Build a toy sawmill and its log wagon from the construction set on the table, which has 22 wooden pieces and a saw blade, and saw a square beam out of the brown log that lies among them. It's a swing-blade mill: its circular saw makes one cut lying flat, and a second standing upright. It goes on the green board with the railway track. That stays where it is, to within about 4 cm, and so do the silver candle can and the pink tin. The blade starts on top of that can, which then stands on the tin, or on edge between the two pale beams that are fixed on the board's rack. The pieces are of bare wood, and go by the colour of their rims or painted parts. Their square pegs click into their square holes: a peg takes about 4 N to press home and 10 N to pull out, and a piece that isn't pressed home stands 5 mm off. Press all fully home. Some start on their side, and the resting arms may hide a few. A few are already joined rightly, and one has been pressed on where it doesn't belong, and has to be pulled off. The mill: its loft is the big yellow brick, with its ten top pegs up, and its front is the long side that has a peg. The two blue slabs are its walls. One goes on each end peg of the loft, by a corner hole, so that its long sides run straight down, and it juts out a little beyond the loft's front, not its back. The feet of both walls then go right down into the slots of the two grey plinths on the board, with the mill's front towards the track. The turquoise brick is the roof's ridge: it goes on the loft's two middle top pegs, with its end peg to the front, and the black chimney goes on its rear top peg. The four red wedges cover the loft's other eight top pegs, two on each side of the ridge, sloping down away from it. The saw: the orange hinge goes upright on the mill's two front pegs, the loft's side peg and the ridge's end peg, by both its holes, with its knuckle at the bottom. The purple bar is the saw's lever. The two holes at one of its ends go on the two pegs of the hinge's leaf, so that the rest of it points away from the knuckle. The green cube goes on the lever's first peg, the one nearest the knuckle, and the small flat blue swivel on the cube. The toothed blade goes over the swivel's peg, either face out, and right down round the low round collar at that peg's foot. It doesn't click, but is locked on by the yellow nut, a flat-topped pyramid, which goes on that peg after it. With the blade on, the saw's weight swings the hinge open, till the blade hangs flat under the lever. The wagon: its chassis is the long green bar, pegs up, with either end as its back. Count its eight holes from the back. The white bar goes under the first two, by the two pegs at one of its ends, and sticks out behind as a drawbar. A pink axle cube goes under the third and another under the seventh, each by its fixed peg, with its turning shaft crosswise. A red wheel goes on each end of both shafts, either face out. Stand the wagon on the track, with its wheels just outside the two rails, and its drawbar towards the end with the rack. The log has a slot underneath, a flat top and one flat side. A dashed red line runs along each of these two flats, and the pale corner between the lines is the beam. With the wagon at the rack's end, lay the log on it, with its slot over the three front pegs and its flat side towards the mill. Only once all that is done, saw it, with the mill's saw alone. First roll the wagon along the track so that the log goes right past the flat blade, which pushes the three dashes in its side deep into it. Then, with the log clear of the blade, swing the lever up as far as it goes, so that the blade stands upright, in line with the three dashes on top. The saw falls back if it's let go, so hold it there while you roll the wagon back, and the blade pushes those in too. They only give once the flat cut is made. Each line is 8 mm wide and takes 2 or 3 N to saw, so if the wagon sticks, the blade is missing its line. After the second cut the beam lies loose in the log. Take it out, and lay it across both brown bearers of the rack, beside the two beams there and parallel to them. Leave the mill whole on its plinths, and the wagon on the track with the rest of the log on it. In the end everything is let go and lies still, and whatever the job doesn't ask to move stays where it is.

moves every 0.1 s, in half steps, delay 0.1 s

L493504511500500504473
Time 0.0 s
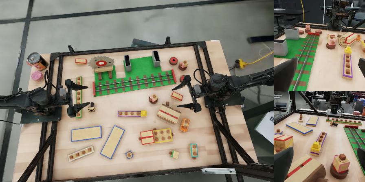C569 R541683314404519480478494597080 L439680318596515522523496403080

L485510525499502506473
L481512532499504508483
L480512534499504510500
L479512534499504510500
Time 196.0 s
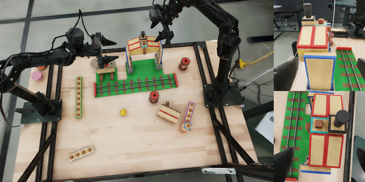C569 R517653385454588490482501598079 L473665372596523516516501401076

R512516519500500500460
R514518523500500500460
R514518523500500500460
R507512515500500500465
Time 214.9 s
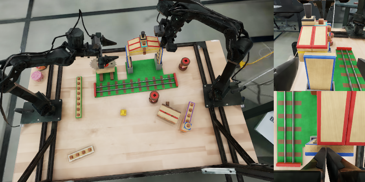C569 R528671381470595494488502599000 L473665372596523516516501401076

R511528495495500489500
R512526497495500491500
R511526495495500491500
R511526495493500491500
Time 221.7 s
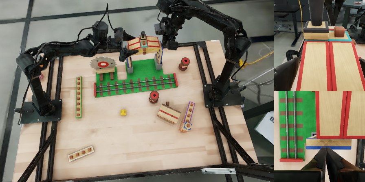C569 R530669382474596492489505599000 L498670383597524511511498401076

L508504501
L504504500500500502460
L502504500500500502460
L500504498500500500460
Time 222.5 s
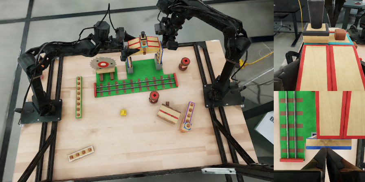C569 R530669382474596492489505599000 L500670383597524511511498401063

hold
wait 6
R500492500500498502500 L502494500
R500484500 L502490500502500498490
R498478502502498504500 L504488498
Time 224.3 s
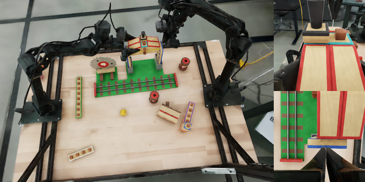C569 R529665382471595493488503599000 L500670383596526511512499401063

L504484500
L504484498
L504484498
L504484498
L504484498
L504484498
L504482498
L504484498
L504484498
R498514498 L502492498
R496530498 L500498498500500496490
R496536496 L500502500498500498490
R496534496 L498506502496500498490
R502530496498502496500 L498504502
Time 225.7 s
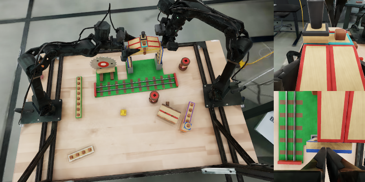C569 R529670381471595493487503599000 L500670383596524512512499401063

R506528497497502494500
R510532497495502489500
R513538495491502487500
R511532495493500487500
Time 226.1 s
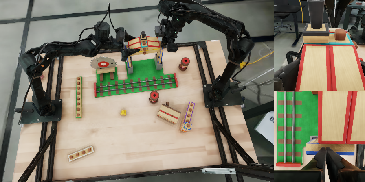C569 R529671381470595494488502599000 L500670383597523512512498401063

R513530495493500489500 L500504496500502502490
R511530493493500489500 L503504494
R511528493493500489500 L503504494
R509524489493500491500 L503504494498502500490
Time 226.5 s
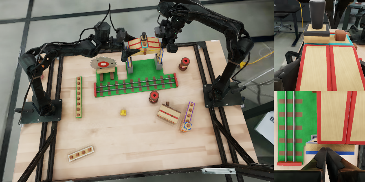C569 R529672381471596493488503599000 L500670382597524511512498401063

R509522487493500491500 L503506492498504502490
R510524485491500491500 L501508492
R509524489493500491500 L503506490498504500490
R509524491493500491500 L503508488
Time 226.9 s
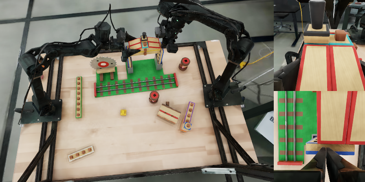C569 R529672380472596493488504599000 L501670382597524511512499401063

R509524491493500491500 L503508488498504502490
R507524491493498491500 L503510488
R509524491493500491500 L503508488
R509524491493500491500 L503506490
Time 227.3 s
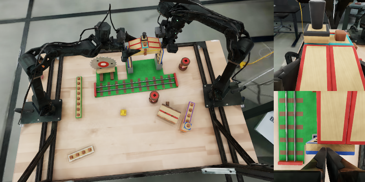C569 R529672380472596493488504599000 L501670382597523511512499401063

R509524489493500491500 L503508490
R507524491495498491500 L503506490
R507524491493498491500 L503506490
R509524491493500491500 L503506490
R509522491493500493500 L503506490
R509524491493500493500 L503506490
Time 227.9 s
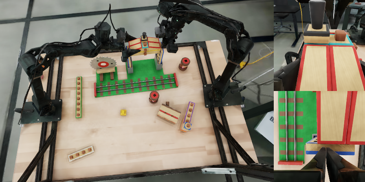C569 R529672380472596493488504599000 L501670382597523511512499401063

R509524491493500491500 L503506490
R507524491493500491500 L503506490
R507524491495498491500 L503506490
R509522491495498491500 L503506490
R509524491493500491500 L503508490
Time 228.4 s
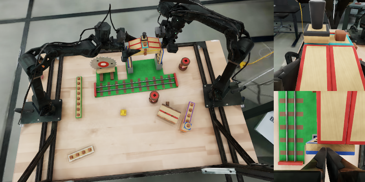C569 R529672380472596493488504599000 L501670382597523511512499401063

R507524491493500491500 L503508490
R509524491493500491500 L503508490
R506522497497500494500 L500506496
R504518504500500496500 L500502502502500502490
R502512502500500498500 L501502506502498502490
R500504502502500500500 L501500508502498502490
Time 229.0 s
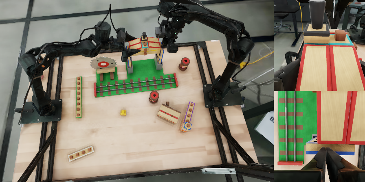C569 R529672380471596493488503599000 L501670382596524511512499401063

R496494502502500504500 L500500504
R490484501503500508500
R498476500 L500504500
R504470502
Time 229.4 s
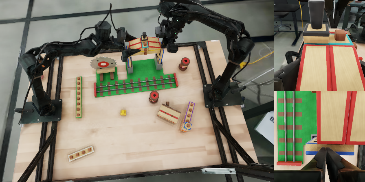C569 R529672381471595494488503599000 L501670382596525511511499401063

R508466501
R506478501
R504482502 L500504502
R504482500 L500504502
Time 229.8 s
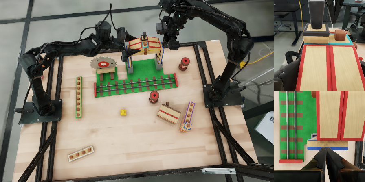C569 R530667381471595494489503599000 L501670382596525511511499401063

R504484500
R504488500
R504490500
R502488500
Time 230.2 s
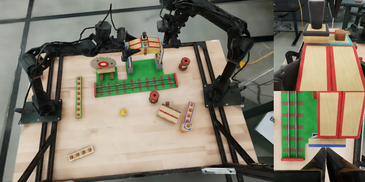C569 R531664381471595494489503599000 L501670382596525511511499401063

R502490502
R502490500
R504494500
hold
